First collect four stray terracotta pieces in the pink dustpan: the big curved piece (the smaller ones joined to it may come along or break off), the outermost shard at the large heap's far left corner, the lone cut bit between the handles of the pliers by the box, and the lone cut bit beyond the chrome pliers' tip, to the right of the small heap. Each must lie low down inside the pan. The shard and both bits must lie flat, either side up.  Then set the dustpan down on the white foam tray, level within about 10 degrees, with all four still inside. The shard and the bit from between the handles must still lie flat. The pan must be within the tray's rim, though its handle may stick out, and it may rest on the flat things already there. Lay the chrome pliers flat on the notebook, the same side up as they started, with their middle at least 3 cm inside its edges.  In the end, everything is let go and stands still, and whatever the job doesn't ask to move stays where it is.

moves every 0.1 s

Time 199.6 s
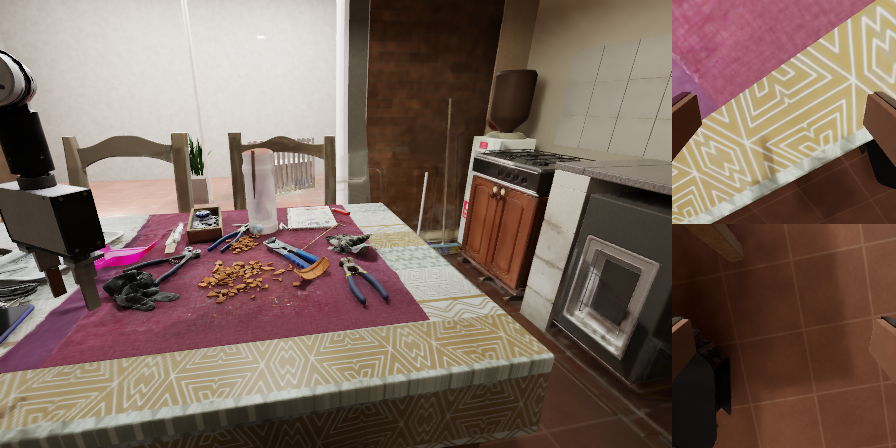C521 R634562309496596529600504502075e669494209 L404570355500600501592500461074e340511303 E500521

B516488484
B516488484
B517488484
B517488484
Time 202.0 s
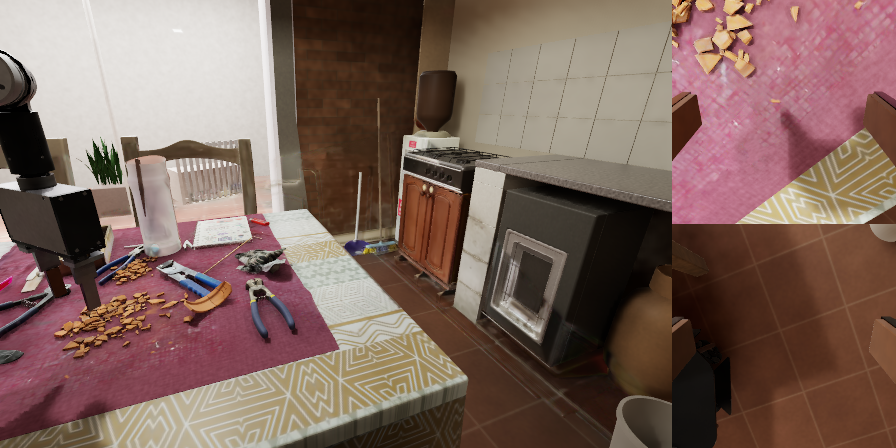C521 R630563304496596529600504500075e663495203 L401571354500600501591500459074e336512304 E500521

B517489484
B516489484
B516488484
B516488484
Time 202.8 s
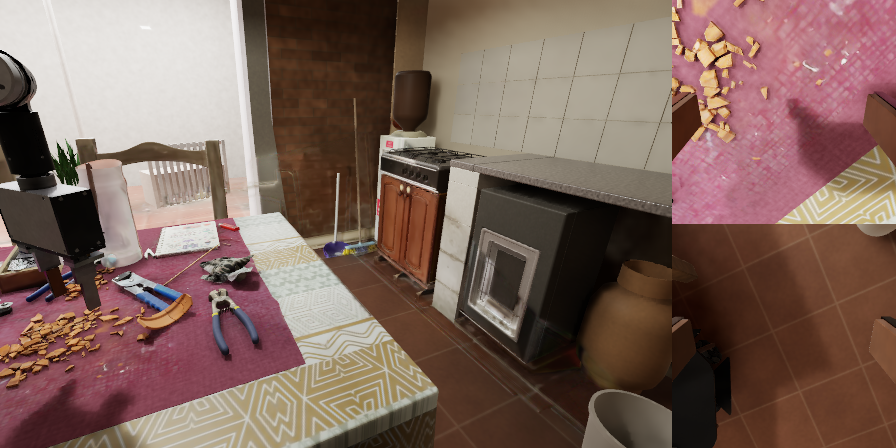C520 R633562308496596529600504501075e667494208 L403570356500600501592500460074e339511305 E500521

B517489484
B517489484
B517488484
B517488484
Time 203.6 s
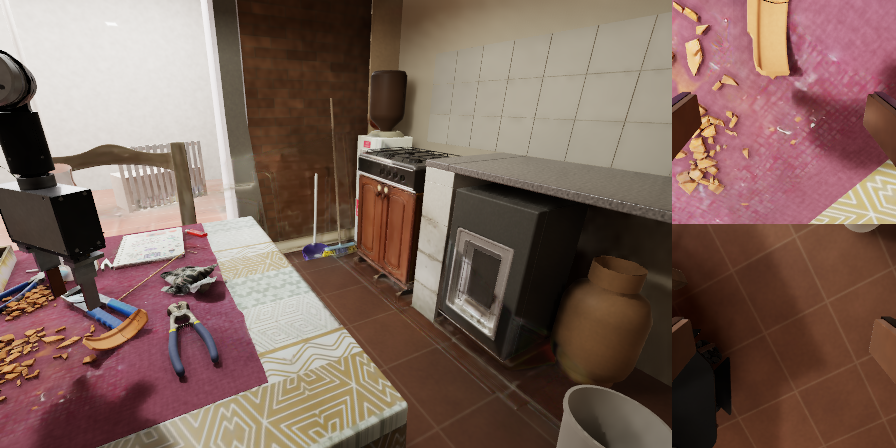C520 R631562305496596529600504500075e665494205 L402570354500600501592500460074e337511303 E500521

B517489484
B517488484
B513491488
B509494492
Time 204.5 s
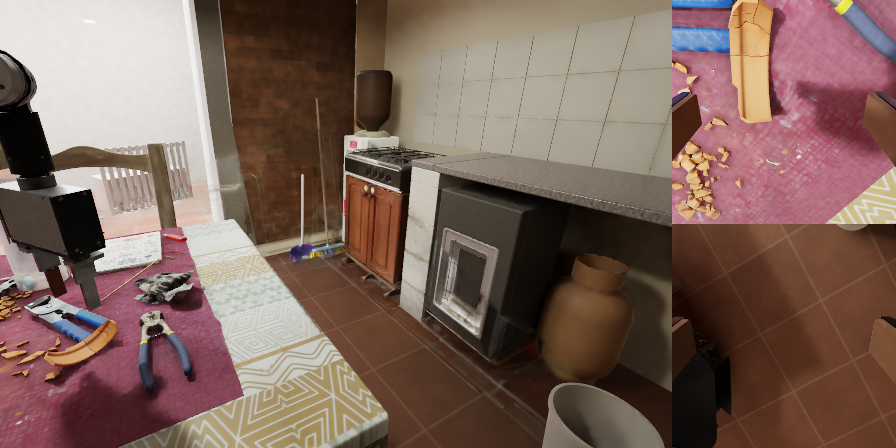C521 R634562304496596529600504501075e669494205 L404570352500600501592500460074e340512300 E505522

E750536
E750536
E704513
E633501
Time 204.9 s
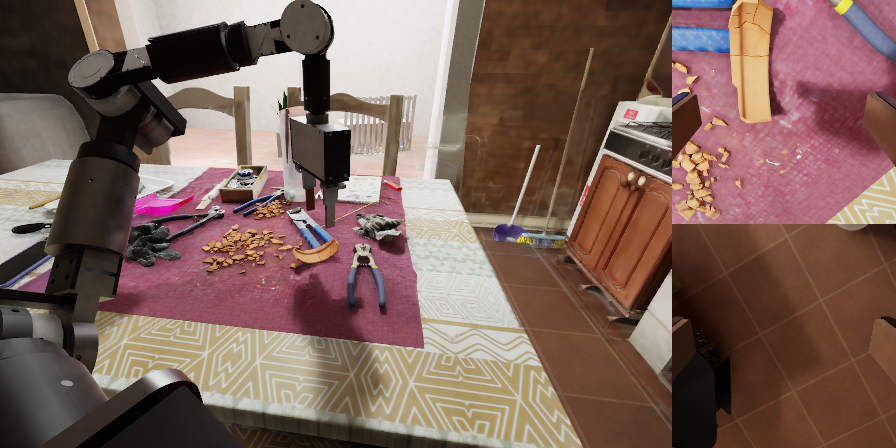C527 R646561213514596526579504439075e611493113 L494569391500600501548500412074e412511390 E539528

E562500
E515500
hold
hold
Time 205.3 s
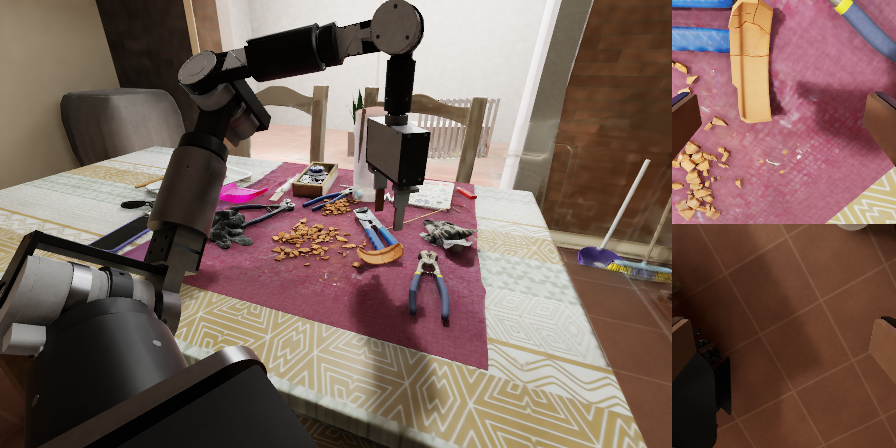C527 R634560182519596522565504425075e580492091 L521568387500600501529500404074e440511404 E550528

L496517508e495510507
L490547522e486527520
L488551522e485530521
L492525509e493515510
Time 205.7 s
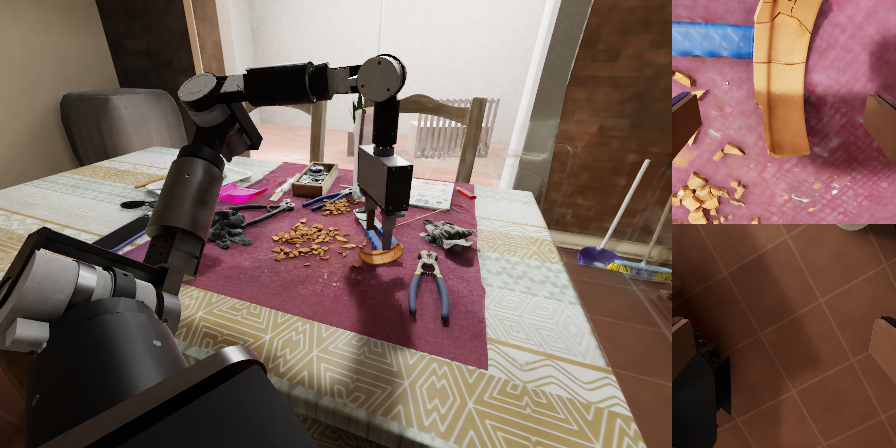C527 R634560182519596522565504425075e580492091 L518583394501600501529500404074e436518409 E550528

L498505501
hold
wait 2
L500506500500501500495
L501512500500501500495
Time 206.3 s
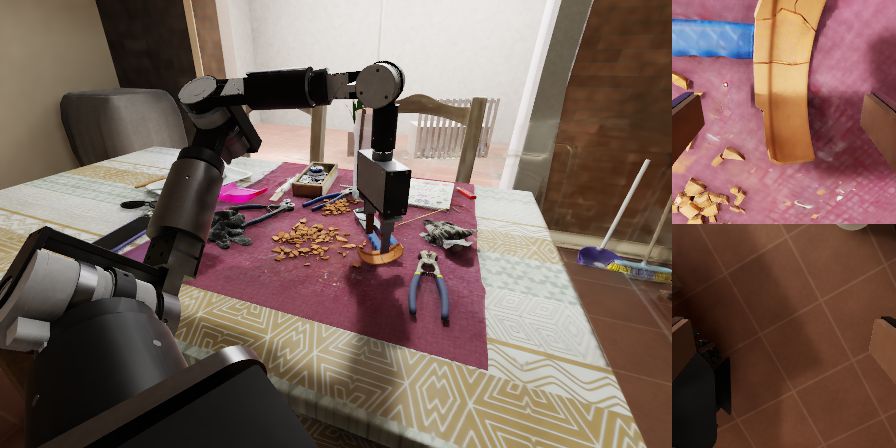C527 R634560182519596522565504425075e580492091 L517586394501600501529500404071e436519410 E550528

L500511500500500501489
L500511500500500501489
L501514500500500500489
L500514500500500500489
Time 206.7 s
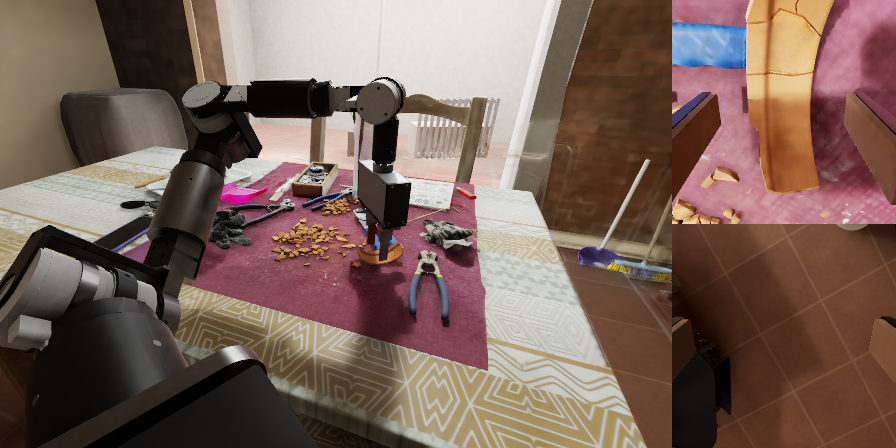C527 R634560182519596522565504425075e580492091 L518591394500600501529501404054e436522411 E550528

L499512501500500500492
L500512501499500500495
L500512500
L499509500
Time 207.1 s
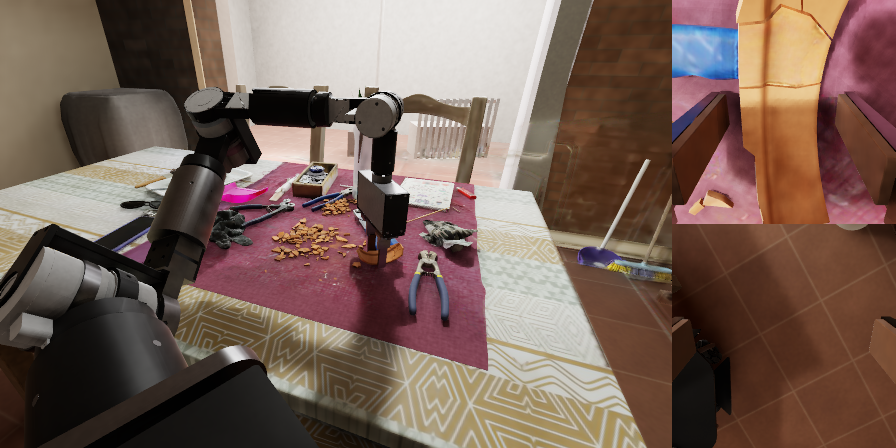C527 R634560182519596522565504425075e580492091 L518596394500600500529500404048e436524412 E550528

L499504500500500500495
L500501500500500500495
L500500500500500500489
L500500500500500500489
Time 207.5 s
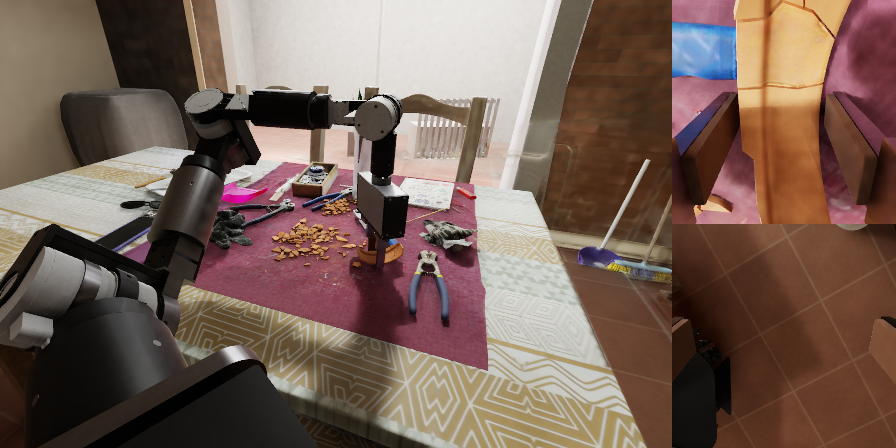C527 R634560182519596522565504425075e580492091 L518596394500600500529500404037e436524412 E550528

L500501500500500500489
L500501500500500500489
L500500500500500500489
L500500500500500500495
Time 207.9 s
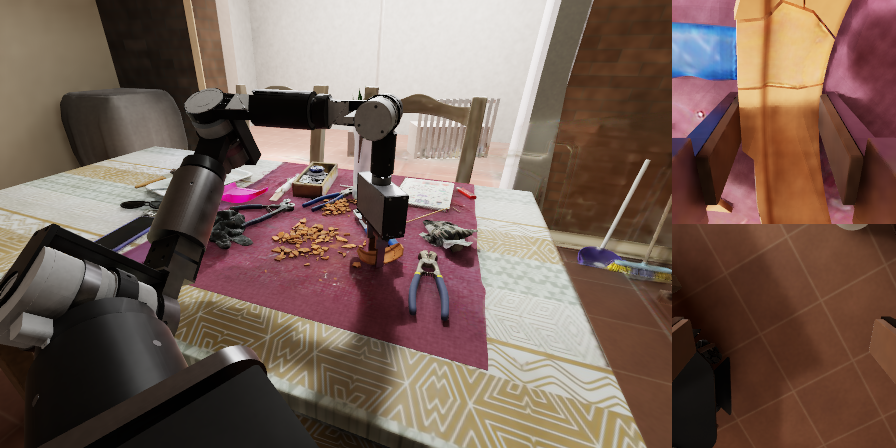C527 R634560182519596522565504425075e580492091 L518596394500600500529500404032e436524412 E550528

L500500500500500500495
L500494500500500500495
L500488500500500500505
L501488500
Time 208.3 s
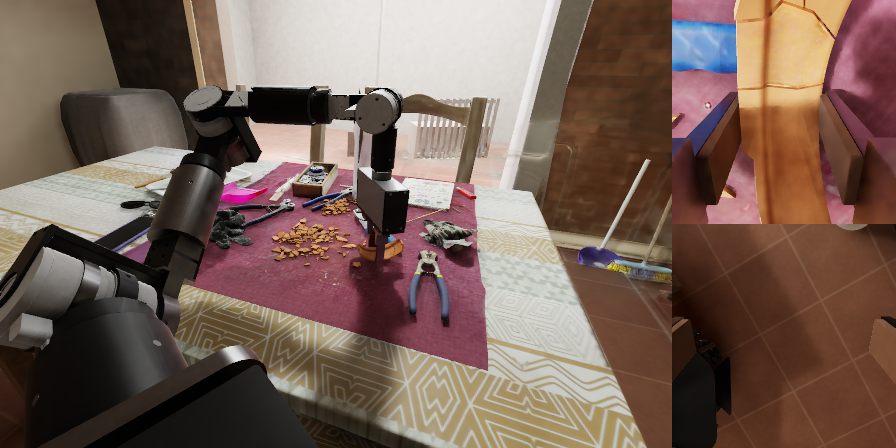C527 R634560182519596522565504425075e580492091 L518594394500600500529500404032e436523412 E550528

L501488500
L500487500
L500486500
L501487500
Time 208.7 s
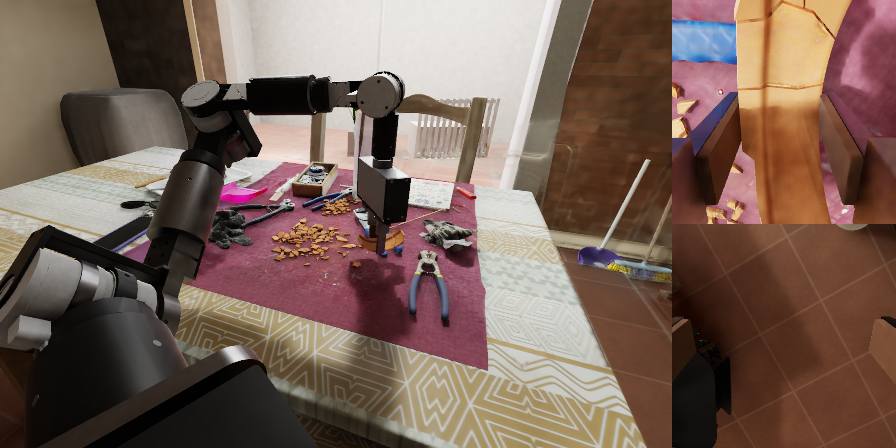C527 R634560182519596522565504425075e580492091 L518588395500600500529500404032e436521411 E550528

L501493499
hold
hold
hold
L499499502e499499500
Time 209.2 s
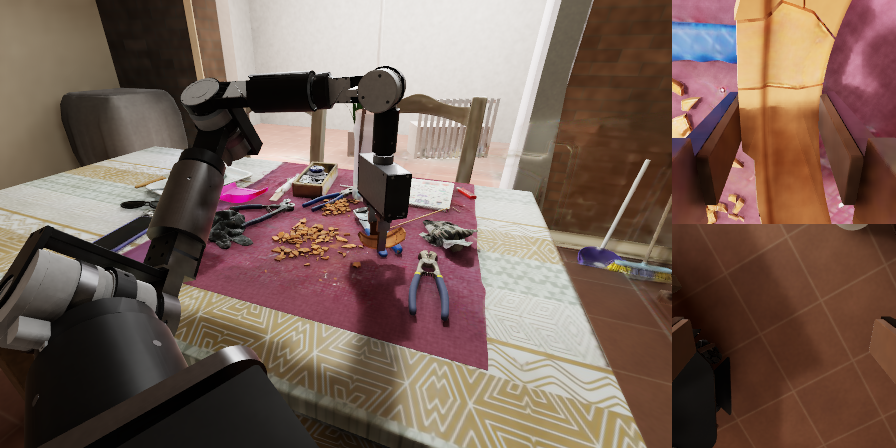C527 R634560182519596522565504425075e580492091 L518587394500600500529500404032e436520410 E550528

L498498507501501500500e497498499
L497497514502502500500e494497499
L494495521502502500500e491496499
L491492527502503499500e487495499
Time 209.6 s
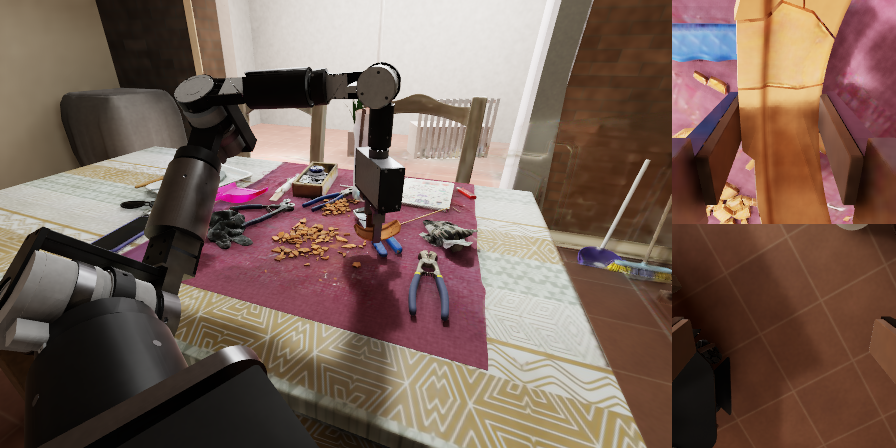C527 R634560182519596522565504425075e580492091 L515585402500600502525502403032e433518410 E550528

L489490532502504499500e484494498
L486489537502504500500e484494497
L482488540503504500500e481494497
L478488543503505500500e479494497
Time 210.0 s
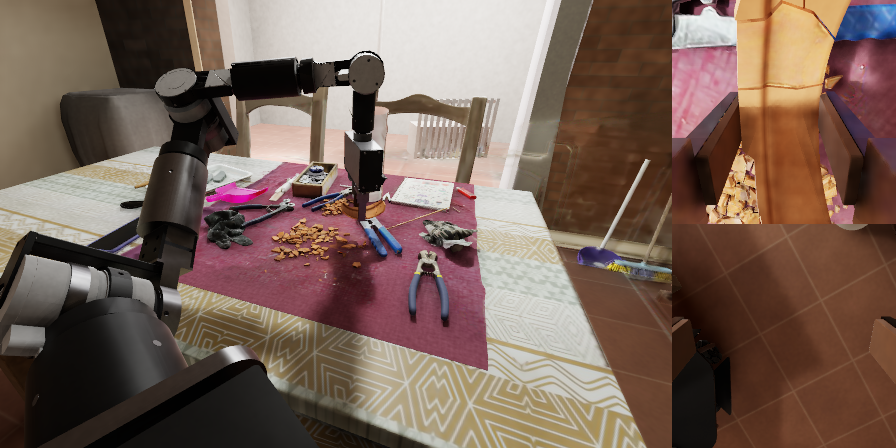C527 R634560182519596522565504425075e580492091 L508580419501600506518506402032e425516408 E550528

L473487546503505500500e477495496
L468487547502505500500e475496496
L464488546502506500500e474496496
L460489546502506500500e474498496
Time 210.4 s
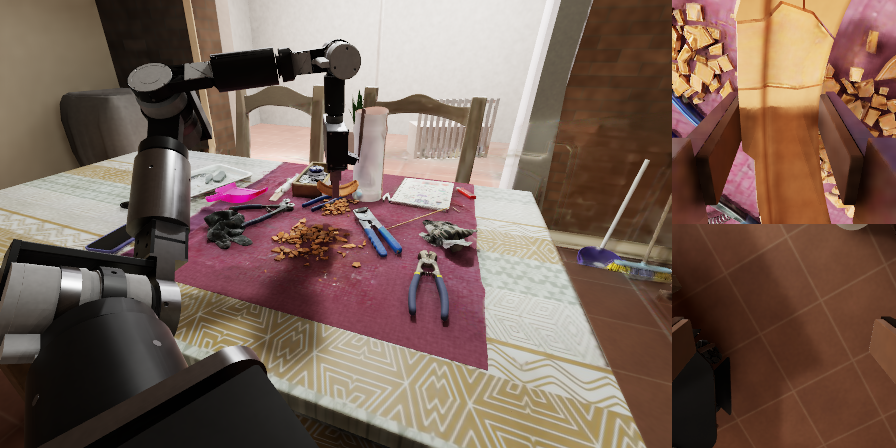C527 R634560182519596522565504425075e580492091 L493575439501600510508509401032e414514407 E550528

L456490545501507500500e474499496
L453492542501507501500e475500496
L451494539500507501500e476502496
L449497536499508501500e476504497
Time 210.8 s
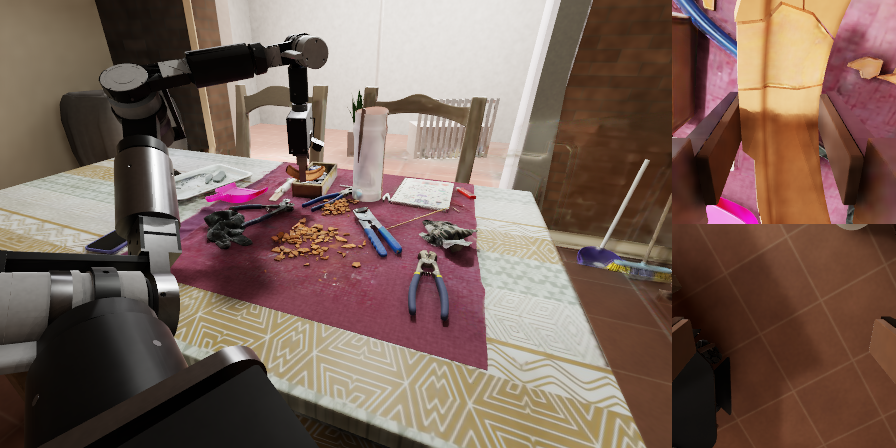C527 R634560182519596522565504425075e580492091 L472572458500600510496510401032e403514405 E550528

L447500533499507501500e475505497
L448503528499507500500e476505497
L449505524499508500500e478507497
L452507521498508501500e481508498
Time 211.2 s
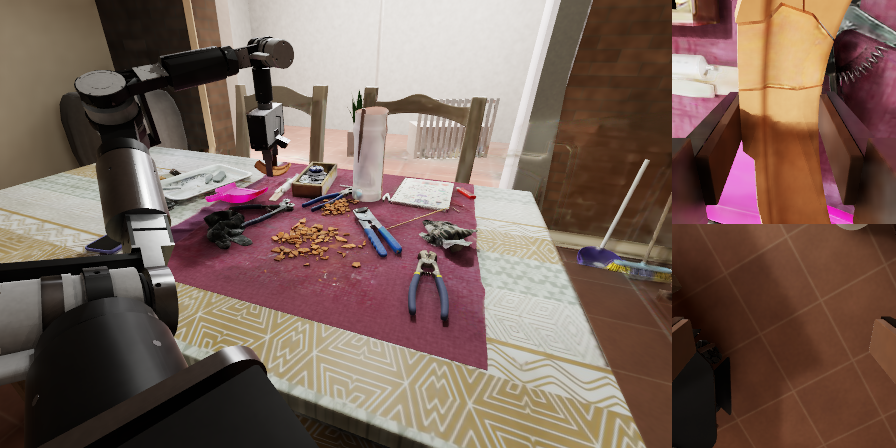C527 R634560182519596522565504425075e580492091 L449574469500600508483508402032e393517404 E550528

L455509517497508501500e484508499
L457510514497507500500e483508498
L461511511498507500500e484508498
L466512508498507500500e486508499
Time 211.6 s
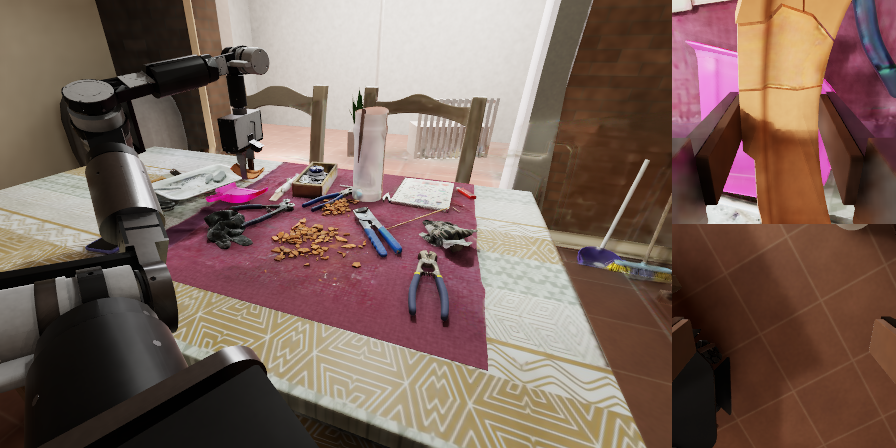C527 R634560182519596522565504425075e580492091 L430579475500600504471504404032e387520403 E550528

L471511506498506500500e490507499
L476510504498505500500e492506500
L481507503498504500500e494505500
L486506502498503500500e496504500
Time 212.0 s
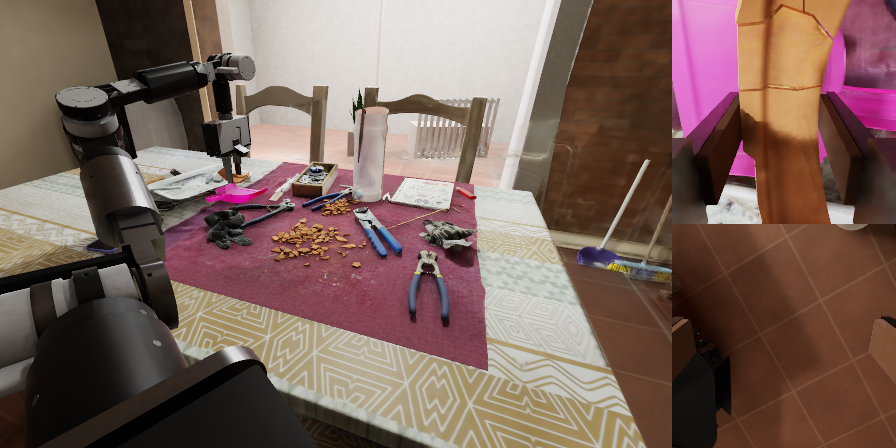C527 R634560182519596522565504425075e580492091 L420582477500600501464500407032e384523403 E550528

L493504501e497503500
L498501501e498501500
hold
hold
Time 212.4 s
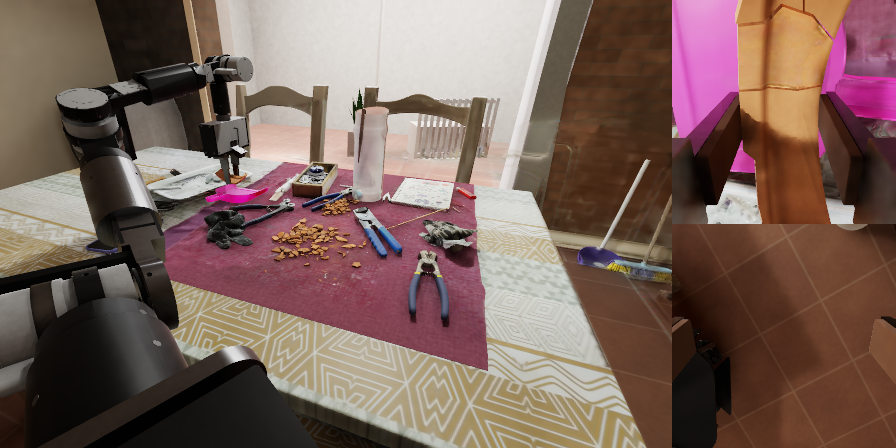C527 R634560182519596522565504425075e580492091 L419583477500600500463500407032e383523403 E550528

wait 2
L499506502
L497511505500501500500
L497511505500502500500
L498512504
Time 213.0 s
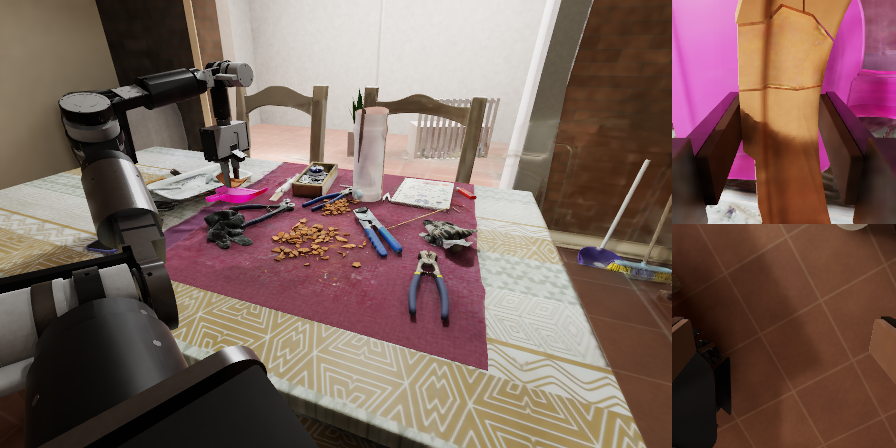C527 R634560182519596522565504425075e580492091 L418587479500600500462500408032e383526404 E550528

L498513503
L499514503500501500500
L499514503
L499510501
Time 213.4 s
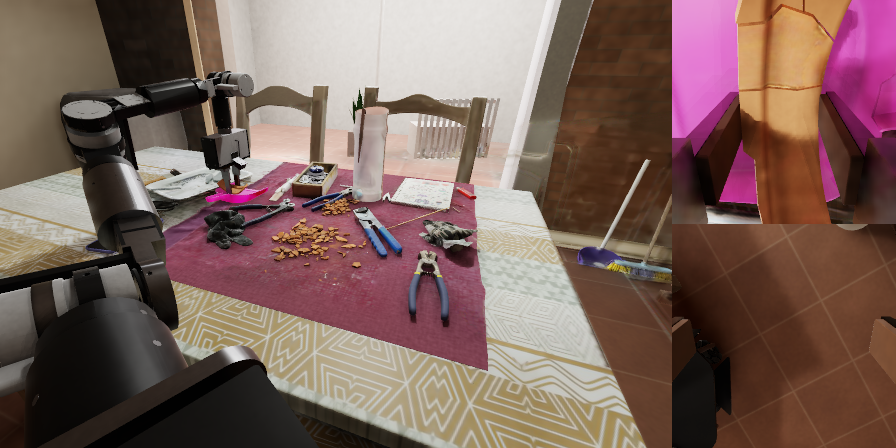C527 R634560182519596522565504425075e580492091 L418592480500600500461500408032e382529405 E550528

L500509500
L500511500
L500507500500500499514
L500501500500500499507
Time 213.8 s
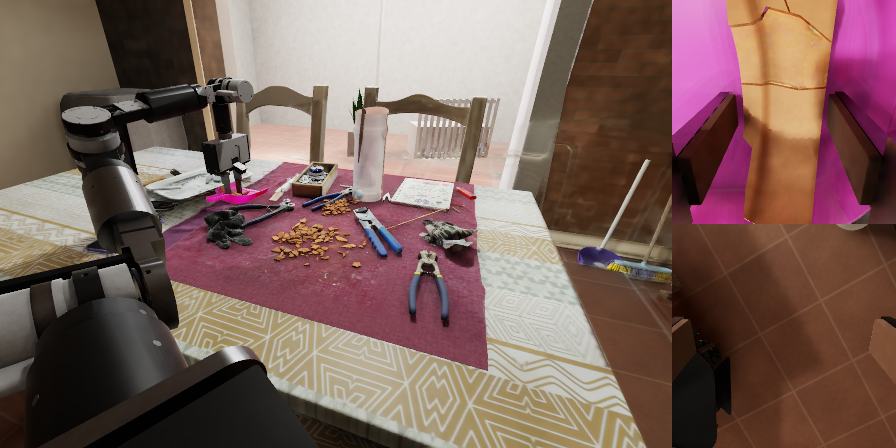C527 R634560182519596522565504425075e580492091 L418596480501600500461500408041e381531406 E550528

hold
hold
hold
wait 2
L500495500
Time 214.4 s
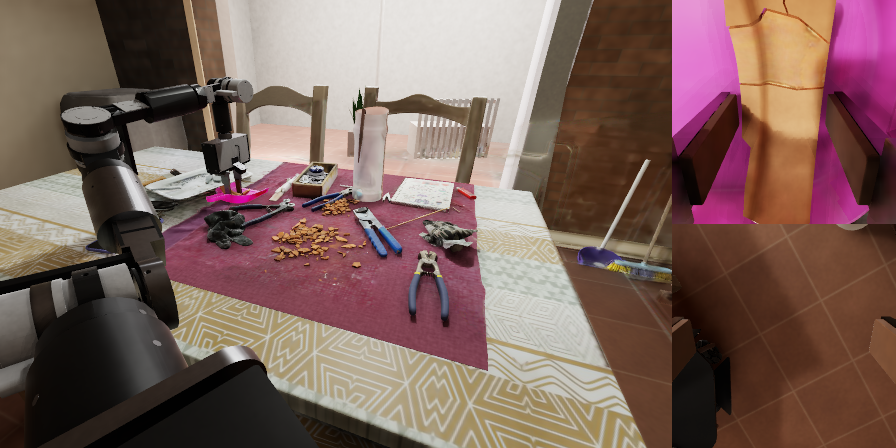C527 R634560182519596522565504425075e580492091 L418595480501600500460501408040e381531405 E550528

L500489500
L500487500
L500487500
L500487500
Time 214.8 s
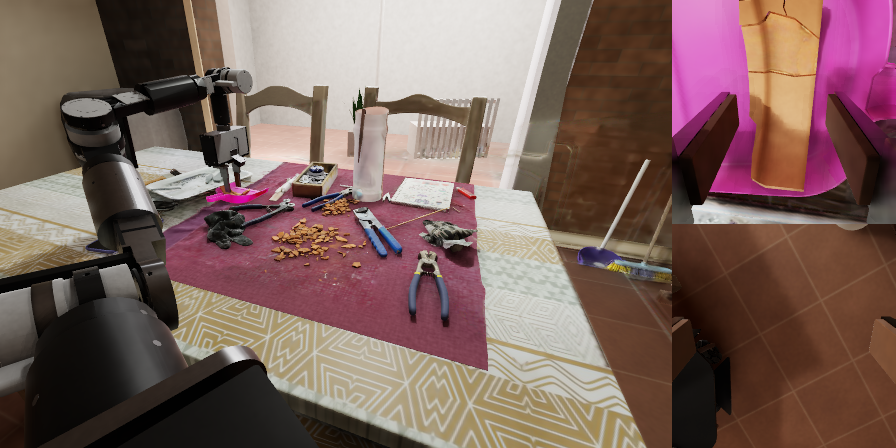C527 R634560182519596522565504425075e580492091 L418589480501600500460501408040e383527405 E550528

L500488500
L500488500500500500495
L500487500500500500495
L500489500501500501490
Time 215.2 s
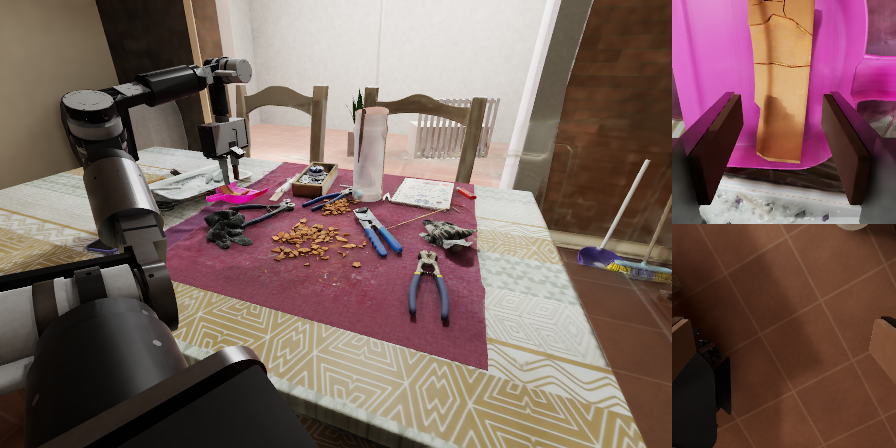C527 R634560182519596522565504425075e580492091 L418584480501600500460501408033e385524404 E550528

L500495501501500501491
hold
hold
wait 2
L511495500500502500500e508494500
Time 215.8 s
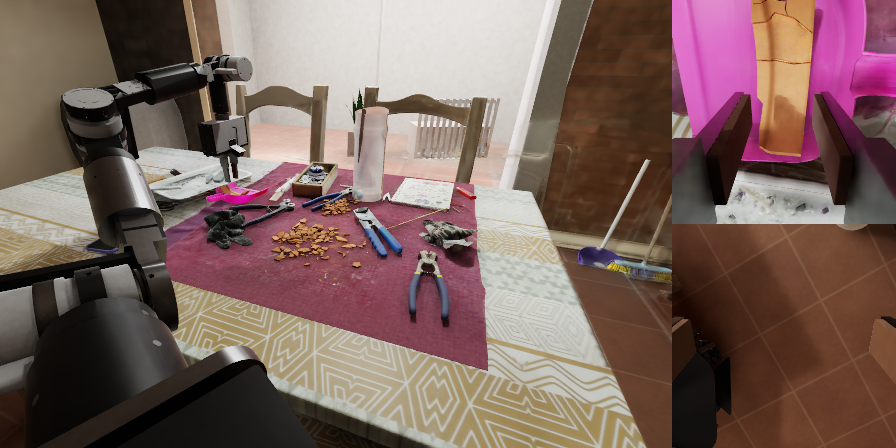C527 R634560182519596522565504425075e580492091 L419582480500600501460501408027e388522404 E550528

L542483500502508500500e530478500
L584478497503515501500e558465500
L619488487502521502500e583466501
L635507475499525502500e594477500
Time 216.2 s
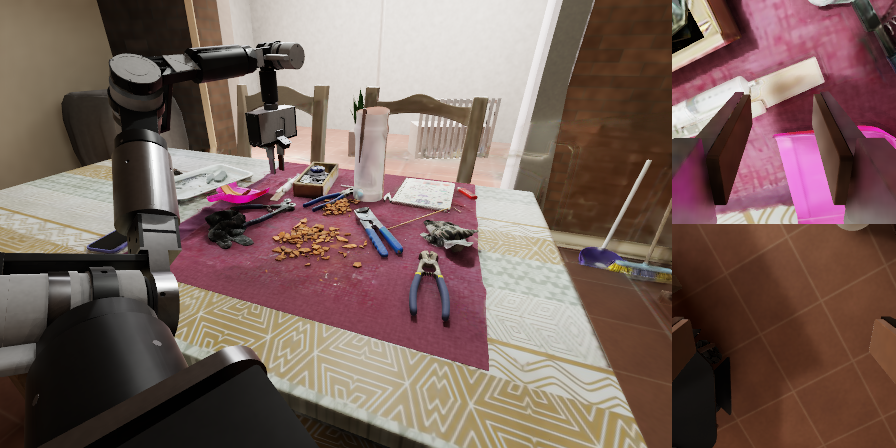C527 R634560182519596522565504424075e580492091 L461576476501600504437504422027e412510404 E550528

L622523466496522502500e587492500
L579523472497514501500e556500498
L528512488499506501500e520501499
L504502498
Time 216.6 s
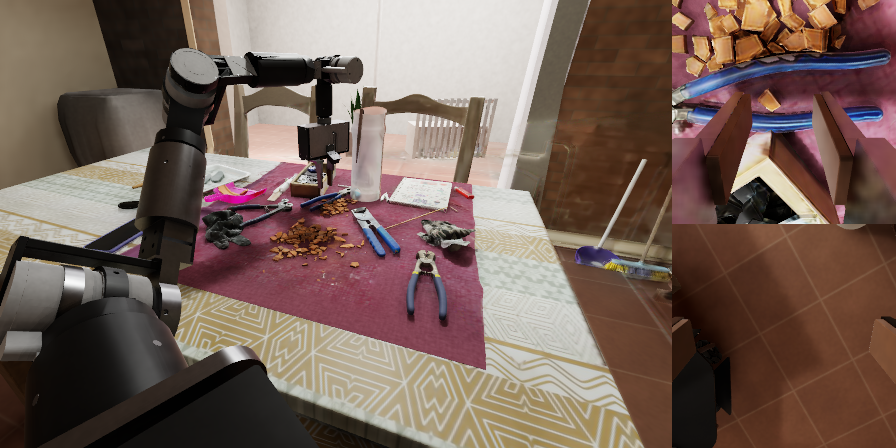C527 R634560182519596522565504425075e580492091 L488583468500600500425500434027e434509404 E550528

hold
hold
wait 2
L498506501500498500500
L496512501500496499500
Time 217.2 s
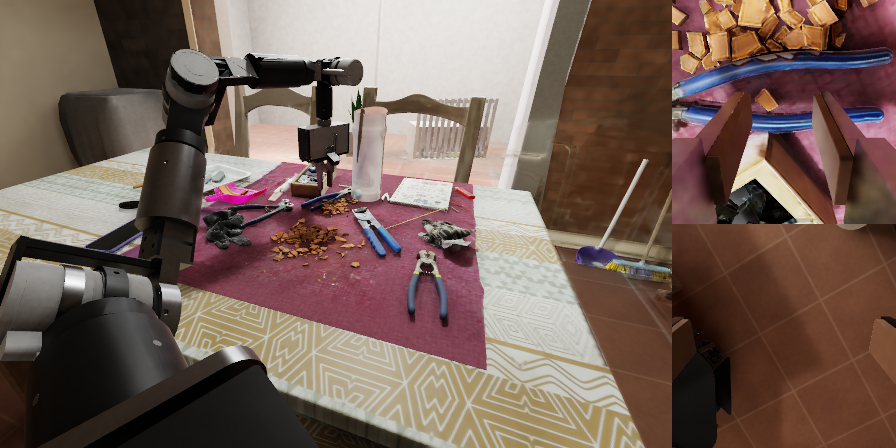C527 R634560182519596522565504425075e580492091 L488585468501600500426500433027e433509405 E550528

L496513501500496499500
L497510501500497500500
L497511501500497500500
L497513501500497500500
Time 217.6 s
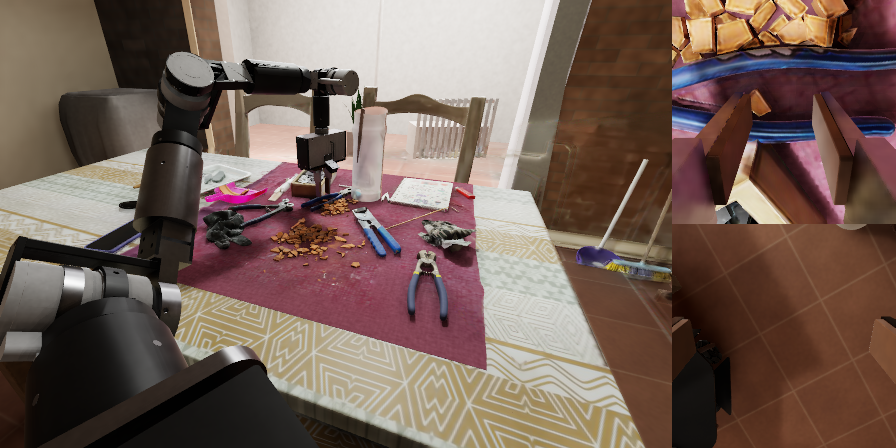C527 R634560182519596522565504425075e580492091 L486590468501600500429501429027e431510406 E550528

L497513501500497500500
L498509501
L499508501
L500510501
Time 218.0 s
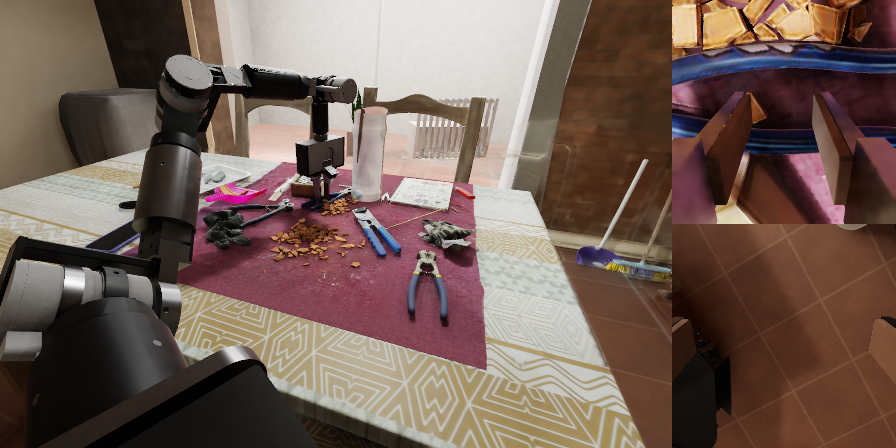C527 R634560182519596522565504424075e580492091 L486594469501600500431501428027e430511407 E550528

L501506503499502500500
L503502505500504500500
L504502506500503500500
L503501506500503500500
